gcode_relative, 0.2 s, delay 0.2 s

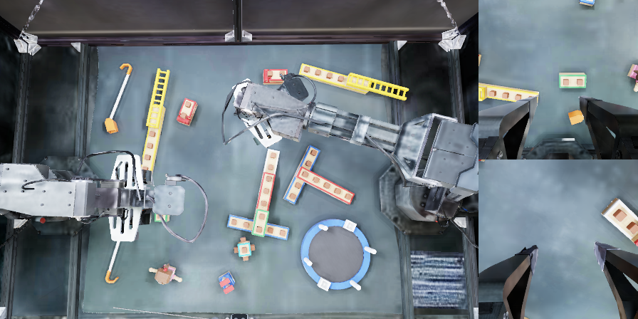R 174 -43 105, 6 -9 -99, -88 -47 -1, 56. L -3 182 204, 0 -17 -99, -100 1 -1, 43. Camera 0 -7 853, 11 1 -99, 0 -100 -1

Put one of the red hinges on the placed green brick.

T1 G91 G1 X25.3 Y-9.5 Z-4.7 A0.8 B0.1 C-4.9 S59.6
T2 G91 G1 X0.0 Y0.0 Z0.0 A0.0 B0.0 C0.0 S44.3
